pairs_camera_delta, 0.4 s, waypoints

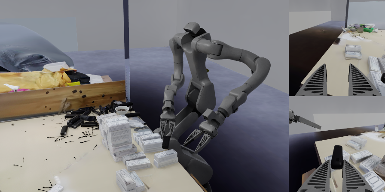R 137 236 1665, -10 69 -71, -99 -3 11, 37. L 240 261 1409, -69 65 -32, -60 -28 75, 68. Camera 921, 0 -94 -34

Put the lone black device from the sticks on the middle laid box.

R: position x=-5 y=+36 z=-36 rotation rx=-0.1 ry=-0.1 rz=+0.1 grip=-6 | L: position x=+0 y=+0 z=+0 rotation rx=+0.0 ry=+0.0 rz=-0.1 grip=+1
